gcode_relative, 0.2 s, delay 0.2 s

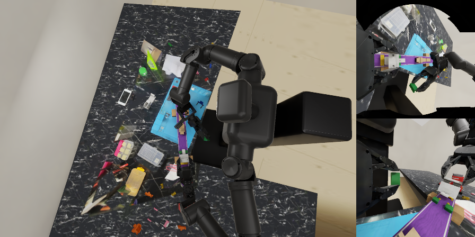R 90 80 97, -74 62 -27, 34 0 -94, 52. L 198 244 139, 20 -69 -70, -96 -29 1, 54. Camera 245 211 1259, 4 -19 -98, -98 -21 0

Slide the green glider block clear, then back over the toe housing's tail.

T1 G91 G1 X-0.2 Y0.0 Z-0.3 A0.0 B0.0 C0.0 S44.6
T2 G91 G1 X0.7 Y-0.6 Z-4.6 A0.0 B0.0 C0.0 S46.8
